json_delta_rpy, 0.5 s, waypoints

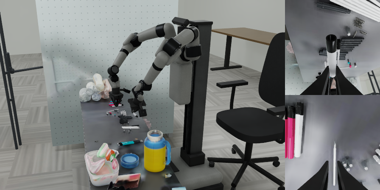R 382 -194 38, 0 -1 -100, -26 97 -1, 13. L 337 59 85, 14 -49 -86, 98 16 7, 9. Camera 856 1708 826, -31 -89 -34, -94 33 0

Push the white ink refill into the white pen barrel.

{"right": {"position": {"x": -0.4, "y": 2.0, "z": -27.3}, "rotation": {"roll": 0.4, "pitch": -0.1, "yaw": -0.1}, "grip": 0.15}, "left": {"position": {"x": -0.1, "y": 0.1, "z": -0.1}, "grip": 0.03}}
